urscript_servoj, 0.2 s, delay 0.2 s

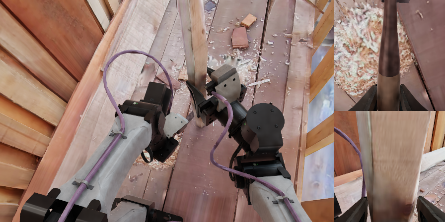R joints 19 72 26 45 -30 0, 324 60 266, 66 75 -1, 75 -66 0, 50. L joints 1 75 42 -57 0 26, 191 145 77, 0 0 -100, -42 -91 0, 20. Camera 55 1 723, 36 22 -91, 27 -96 -13
servoj([0.3286, 1.2559, 0.4536, 0.7911, -0.5252, -0.0080]) # right
rq_move(113) # right
servoj([0.0134, 1.3123, 0.7366, -0.9926, -0.0026, 0.4569]) # left
rq_move(198) # left

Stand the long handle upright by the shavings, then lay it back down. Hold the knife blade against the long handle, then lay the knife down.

servoj([0.3301, 1.2544, 0.4449, 0.7755, -0.5224, -0.0105]) # right
rq_move(233) # right
servoj([-0.0142, 1.3021, 0.7205, -0.9986, -0.0012, 0.4279]) # left
rq_move(255) # left
